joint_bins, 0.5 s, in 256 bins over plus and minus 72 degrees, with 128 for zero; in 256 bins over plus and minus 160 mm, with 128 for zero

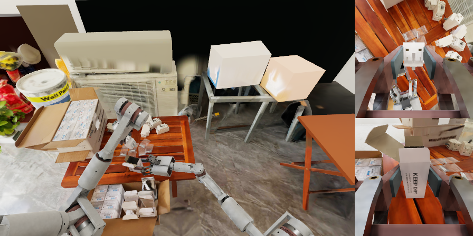R joints 122 -99 -123 -43 87 42 -89, 551 195 63, 27 90 -34, 96 -28 0, 38. L joints -111 -104 130 -105 22 121 -92, 599 231 207, 34 22 -91, 86 -47 20, 32. Torso joints 420. Base. Camera 115 0 818, 71 0 -70, 0 -100 0

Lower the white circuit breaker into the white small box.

128 128 128 128 128 128 128 114 138 126 139 119 136 137 101 69 128 128 128 128
